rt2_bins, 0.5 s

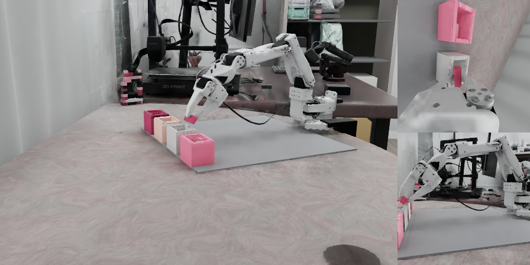R 353 52 85, 67 8 -74, 73 12 67, 10. Camera 684 882 271, -38 -89 -25, -92 39 0

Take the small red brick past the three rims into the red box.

0 127 128 121 128 126 127 255
